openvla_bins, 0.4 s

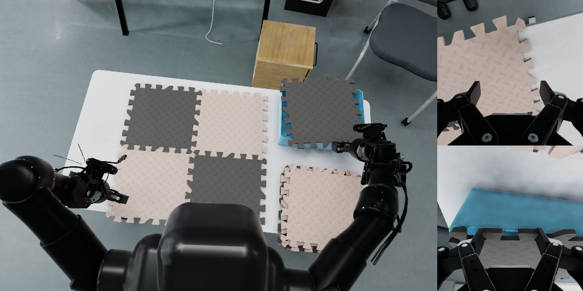R 466 -6 1200, -5 -15 99, -100 6 -4, 73. L -361 163 1105, 4 20 98, -94 -33 11, 84. Camera 1219, 2 -36 -93

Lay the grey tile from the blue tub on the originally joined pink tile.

123 113 95 129 128 128 175 128 128 128 128 128 128 245
